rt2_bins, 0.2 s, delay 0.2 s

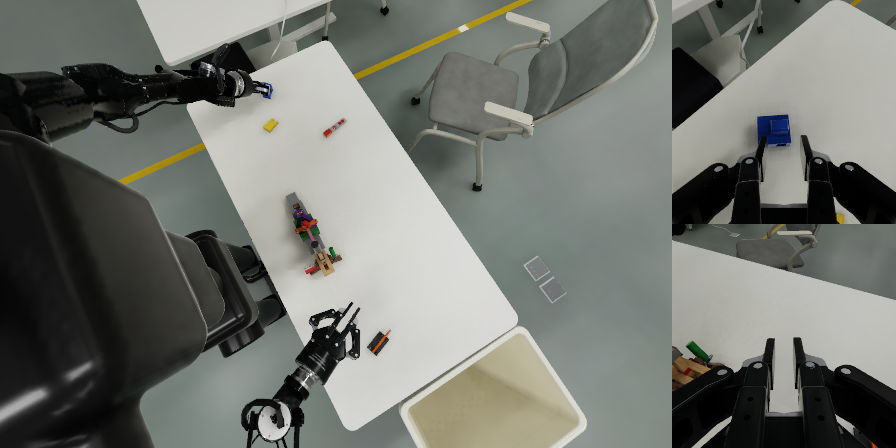R 291 -203 191, 83 37 -42, 43 -90 5, 17. L 359 564 74, 48 43 -77, 69 -72 3, 34. Camera 280 -142 846, 11 21 -97, 89 -46 0

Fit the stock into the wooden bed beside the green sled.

0 128 128 128 128 128 128 206 130 132 126 130 130 134 155
